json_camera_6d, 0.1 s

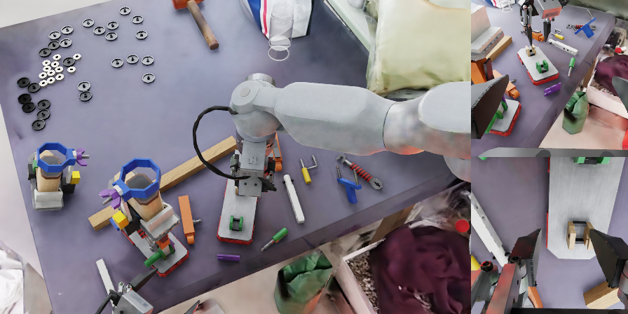R 34 70 1100, -2 52 85, -99 -11 4, 47. L -101 222 844, 56 -44 70, 80 50 -32, 95. Camera 1030, 0 -55 -84
{"right": {"position": [0.034, 0.070, 1.100], "rotation": [-0.113, 0.847, -0.520, -0.993, -0.106, 0.043], "gripper": 0.047}, "left": {"position": [-0.101, 0.222, 0.844], "rotation": [0.209, -0.744, -0.635, 0.804, 0.500, -0.321], "gripper": 0.095}}

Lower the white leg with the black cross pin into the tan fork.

{"right": {"position": [0.055, 0.073, 1.078], "rotation": [-0.033, 0.910, -0.413, -0.999, -0.043, -0.014], "gripper": 0.035}, "left": {"position": [-0.101, 0.222, 0.844], "rotation": [0.209, -0.744, -0.635, 0.804, 0.500, -0.321], "gripper": 0.094}}
